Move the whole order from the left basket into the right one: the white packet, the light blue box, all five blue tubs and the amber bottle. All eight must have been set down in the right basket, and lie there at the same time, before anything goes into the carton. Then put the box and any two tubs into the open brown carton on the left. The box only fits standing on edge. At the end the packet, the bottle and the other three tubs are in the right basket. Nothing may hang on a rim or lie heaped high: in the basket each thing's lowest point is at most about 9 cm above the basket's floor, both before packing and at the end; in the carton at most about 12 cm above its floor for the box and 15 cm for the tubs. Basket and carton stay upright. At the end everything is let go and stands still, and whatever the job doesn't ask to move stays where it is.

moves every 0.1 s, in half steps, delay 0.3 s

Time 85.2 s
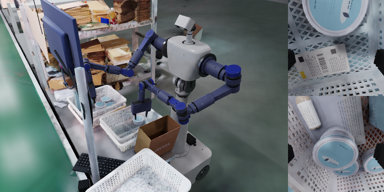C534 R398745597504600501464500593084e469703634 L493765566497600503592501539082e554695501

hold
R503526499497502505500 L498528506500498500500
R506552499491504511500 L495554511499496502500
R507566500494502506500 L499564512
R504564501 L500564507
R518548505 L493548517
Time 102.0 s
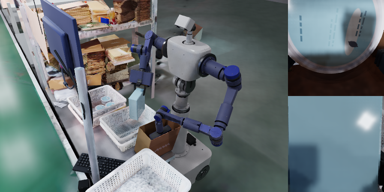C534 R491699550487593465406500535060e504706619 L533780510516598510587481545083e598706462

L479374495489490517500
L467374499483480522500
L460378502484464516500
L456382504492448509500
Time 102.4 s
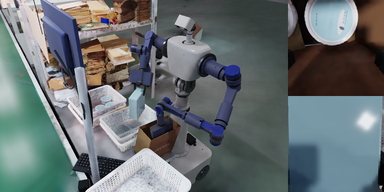C534 R491699550487593465406500535060e504706619 L530756508508600505585491552083e594698459

L454388508497440505500
L456396509499436502500
L456398509500434500500
L456398509499434502500
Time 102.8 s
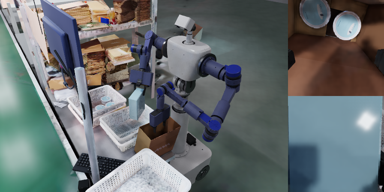C534 R491699550487593465406500535060e504706619 L522734509501600500561499579083e586689459

L456396509499434502500
L456398509500436500500
L457400510500436500500
L458402513499436502500e463408526
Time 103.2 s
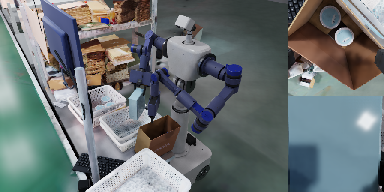C534 R491699550487593465406500535060e504706619 L511709511501600500507500600083e574674465

L456414519499434502500e466408530
L453420524500432500500
L452436533500434500500
L452450540499436502500
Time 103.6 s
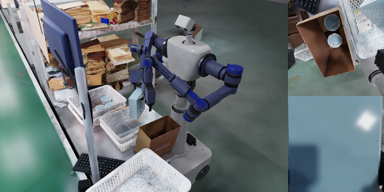C534 R491699550487593465406500535060e504706619 L502690514500600501456500590083e565659472

L450472553500436500500
L446486562500436500500e464454565
L457500558498448499500e472466556
L467508550498462499500
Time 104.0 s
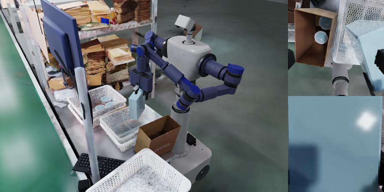C534 R491699550487593465406500535060e504706619 L491681523500600501417500556083e557648482

L482508527500482500500
L497502508
hold
hold
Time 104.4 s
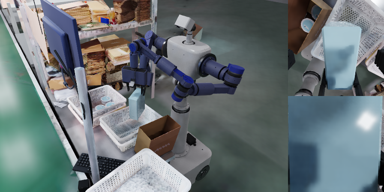C534 R491699550487593465406500535060e504706619 L485682532501600500407501536083e553644490

hold
L496526502
L492552504
L495562504
L499564502501502498500
L502554501501500498493
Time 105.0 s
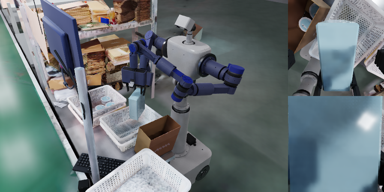C534 R491699550487593465406500535060e504706619 L484688532500600500407500537083e552647490

L502544501501500498493
L500522500500500500460
L501506498500500500460
L500500500500500500460
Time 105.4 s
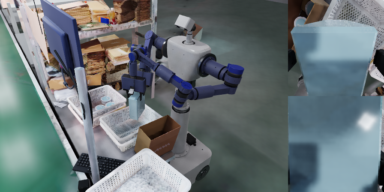C534 R491699550487593465406500535060e504706619 L484698533501600501407501537078e552653489

L500500500500500500460
L500500500500500500460
L500500500500500500460
hold
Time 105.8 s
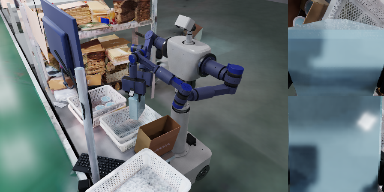C534 R491699550487593465407500536060e504706619 L484700533501600501407501537060e552654489

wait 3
R500500500500500500523
R500500500499500502523
R500500500500500500518
hold
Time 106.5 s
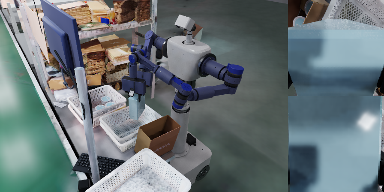C534 R491699550487593465407500536065e504706619 L484700533501600501407501537060e552655489

hold
hold
hold
hold
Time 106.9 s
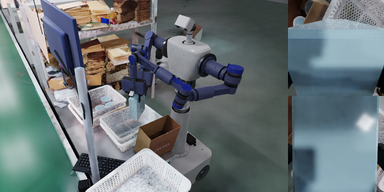C534 R491699550486593465406500535082e503705619 L484700533502600501407501537060e552655489

hold
R503474509
R507448522
R504464512e475478495 Le501500498
R501490503e465492505 Le501500498
R478492536498506503500
R459486569495510504500
R431510584496508507500 L522496481500512500490
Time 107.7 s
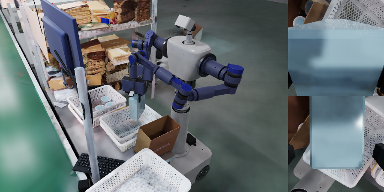C534 R492692552487593464406500535082e494701621 L484700533502600501407501537060e553655488

R420532583496512507500 L543492464500524500490
R427540581494512506500e428540589 L570486443500536500490
R427538581494512506500 L590482428500548500490
R427538584494514506500 L595482419499550502490
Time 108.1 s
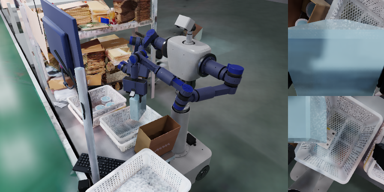C534 R479695570480590462410499543082e468702637 L491699527501600501413501549060e558656480

R430540583493514503500e442534611 L598482419499550502490
R429538580493512503500e441524624 L576522430500540500490
R428538582494512506500 L555558443500532500490
R427540584494514506500 L523588470501516498490
